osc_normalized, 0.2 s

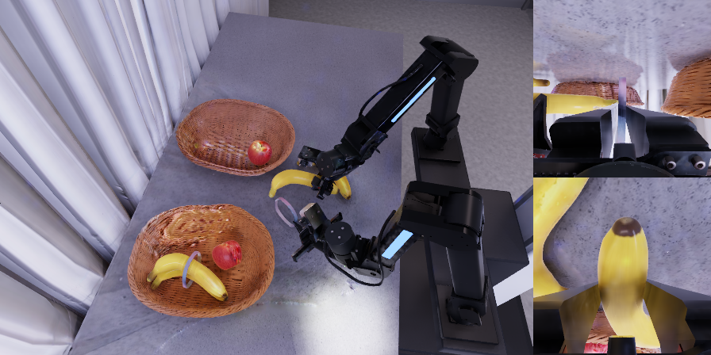R 341 -67 64, 40 -12 -91, 31 95 1, 37. L 384 76 75, 69 -58 -43, 64 77 0, 9. Camera 407 532 958, 7 -55 -83, -99 -13 0

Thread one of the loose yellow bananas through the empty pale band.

[0.000, 0.000, 0.048, -0.005, 0.006, 0.000, 1.00, 0.000, 0.000, 0.000, 0.000, 0.000, 0.000, 1.00]
